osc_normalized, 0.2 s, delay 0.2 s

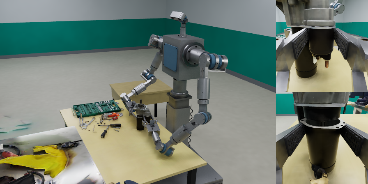R 306 -21 101, -6 99 -15, 100 6 -1, 63. L 271 35 125, -18 -98 10, -98 18 0, 48. Camera 951 1671 968, -33 -88 -34, -94 35 0

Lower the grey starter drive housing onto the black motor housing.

[0.000, 0.000, 0.000, 0.000, 0.000, 0.000, 0.54, 0.000, 0.000, -0.034, 0.000, 0.000, 0.000, 0.89]
